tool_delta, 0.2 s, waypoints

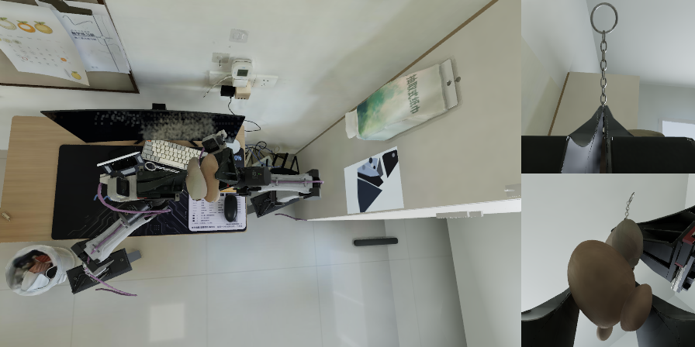R 24 698 127, -55 -83 4, -81 52 -27, 45. L -40 643 125, 20 -97 15, 11 -13 -98, 1. Camera 1347, 21 96 19, 98 -21 0

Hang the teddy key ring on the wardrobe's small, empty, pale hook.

R499498500500499499455 L500500500500500500534
